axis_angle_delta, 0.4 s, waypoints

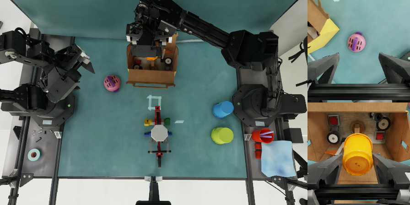R 190 12 214, -3 -3 -100, 5 100 -3, 49. L 37 228 274, -1 -30 -95, -68 70 -22, 66. Camera -152 -1 784, 21 0 -98, 0 -100 0

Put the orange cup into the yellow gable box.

right position: -0.6 -0.5 -7.3; rotation: 0.31 0.40 -0.86 1.9; gripper: 0.7
left rotation: 0.85 0.51 0.14 0.1; gripper: 6.7
